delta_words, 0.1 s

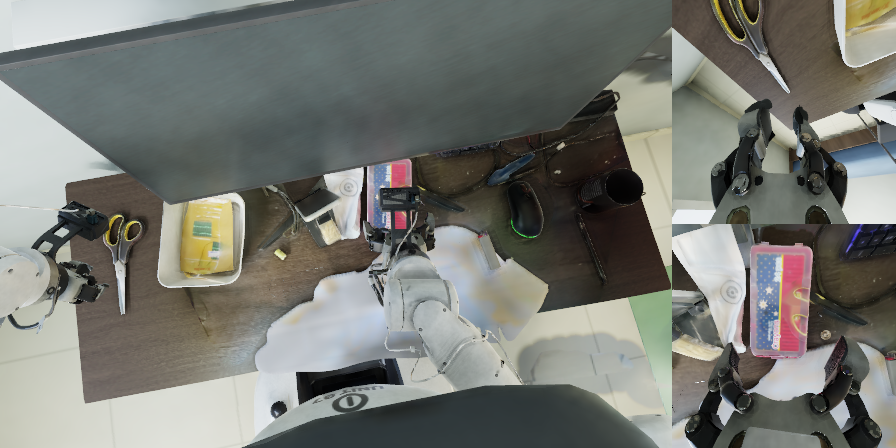R 120 837 171, -3 73 68, 100 0 4, 120. L -427 759 41, 0 100 0, 92 0 -40, 27. Camera 902, 0 98 19, 100 0 0

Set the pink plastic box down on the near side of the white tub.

R down 3 away 2 tipaway 0 L right 0 open 2
